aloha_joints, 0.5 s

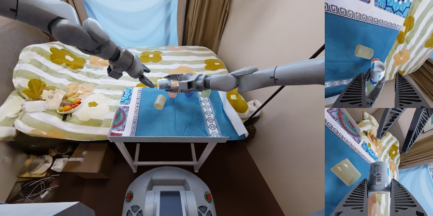R joints 35 -48 -123 -89 13 14 -7, 646 8 141, 51 74 -43, 55 10 83, 63. L joints -80 43 153 -110 104 -10 8, 607 96 209, 44 -45 -78, 90 30 33, 86. Base. Head 0 51. Camera 47 25 631, 65 1 -76, 1 -100 -1
[-1.403, 0.753, 2.668, -1.924, 1.809, -0.182, 0.148, 0.72, 0.609, -0.843, -2.154, -1.547, 0.219, 0.249, -0.125, 0.53, 0.000, 0.000, 0.000, 0.000, 0.885]

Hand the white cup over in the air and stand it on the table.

[-1.386, 0.747, 2.664, -1.918, 1.817, -0.174, 0.140, 0.73, 0.596, -0.813, -2.154, -1.482, 0.155, 0.299, -0.157, 0.49, 0.000, 0.000, 0.000, 0.000, 0.882]
